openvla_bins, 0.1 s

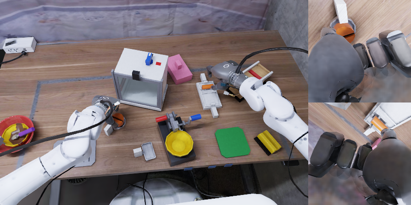R 246 -90 992, -4 25 97, 14 96 -24, 37, tips -34 -134 249, -32 -181 250, -8 -135 152, 11 -139 143, 32 -146 135. L -156 60 943, 0 54 84, -11 -84 54, 57, tips -26 134 243, -25 200 243, 0 141 147, 18 145 139, 35 150 128. Camera 885, 0 -54 -84

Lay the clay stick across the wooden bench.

128 131 136 128 129 129 106 128 128 128 128 128 128 128 128 128 128 128 128 128 128 128 128 125 123 130 135 141 160 128 128 128 128 128 128 128 128 128 128 128 128 128 128 128
